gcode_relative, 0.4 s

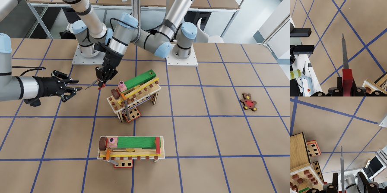R 509 -260 280, -54 47 -70, -83 -44 35, 34. L 489 -156 262, 54 -45 -71, -54 46 -70, 13. Camera 869 24 809, -50 5 -87, 2 100 4

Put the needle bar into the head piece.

T1 G91 G1 X1.2 Y-18.5 Z6.6
T2 G91 G1 X-0.3 Y7.0 Z15.9 A0.0 B0.0 C0.0 S0.0
